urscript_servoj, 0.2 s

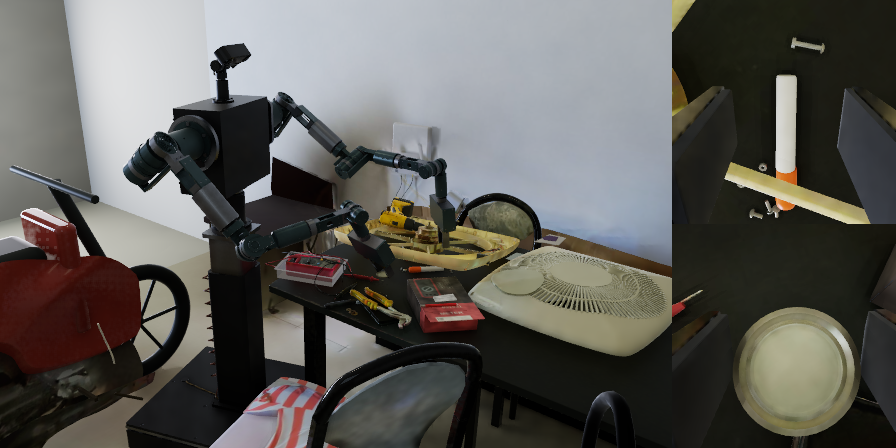R joints -49 92 42 -70 33 69 -9, 527 45 88, 30 42 -85, 82 -58 0, 47. L joints -143 -94 129 -44 -20 90 -57, 672 297 113, 9 10 -99, 47 -88 -4, 39. Camera 979 -1680 897, -32 88 -34, 94 34 0
servoj([-0.8545, 1.6122, 0.7302, -1.2192, 0.5766, 1.2044, -0.1545]) # right
rq_move(104) # right
servoj([-2.4986, -1.6493, 2.2462, -0.7713, -0.3577, 1.5689, -1.0014]) # left
rq_move(132) # left

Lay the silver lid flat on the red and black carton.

servoj([-0.7879, 1.5997, 0.8034, -1.1138, 0.6111, 1.1921, -0.2095]) # right
rq_move(144) # right
servoj([-2.4932, -1.6432, 2.2475, -0.7779, -0.3553, 1.5735, -1.0026]) # left
rq_move(133) # left
